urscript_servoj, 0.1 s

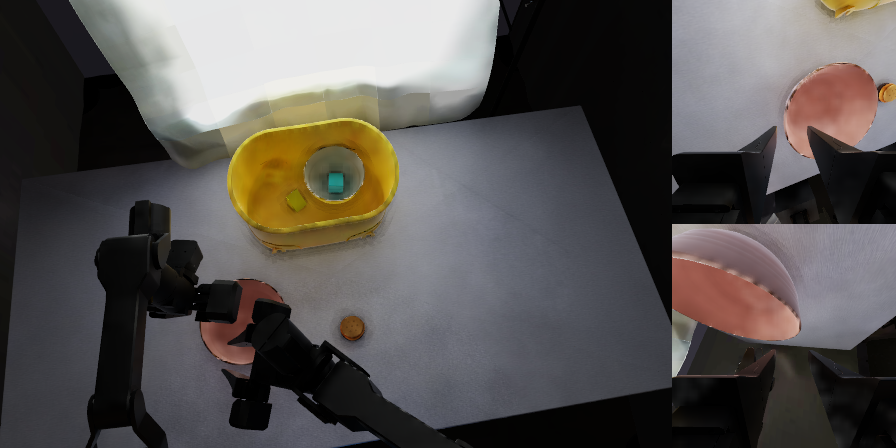R joints 46 111 76 -4 -16 157, 335 165 111, 32 73 -61, -94 29 -15, 37. L joints -1 125 118 -84 10 13, 417 215 106, -3 -18 -98, -24 -96 18, 35. Camera 149 20 996, 41 -5 -91, -12 -99 0
servoj([0.7965, 1.9330, 1.3194, -0.0679, -0.2811, 2.7362]) # right
rq_move(146) # right
servoj([-0.0127, 2.1873, 2.0517, -1.4576, 0.1780, 0.2324]) # left
rq_move(152) # left

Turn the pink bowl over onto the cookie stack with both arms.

servoj([0.7990, 1.9459, 1.3284, -0.0600, -0.2861, 2.7324]) # right
rq_move(149) # left
